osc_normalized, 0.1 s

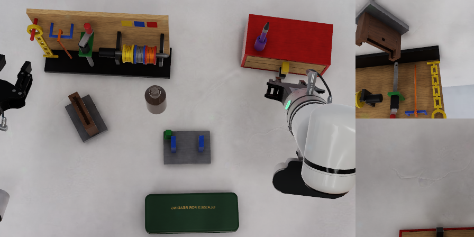R 446 -141 106, 53 -3 -85, 8 100 1, 34. L 423 298 173, 87 -17 -46, 19 98 0, 35. Camera 157 26 916, 26 2 -96, 7 -100 0

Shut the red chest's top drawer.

done
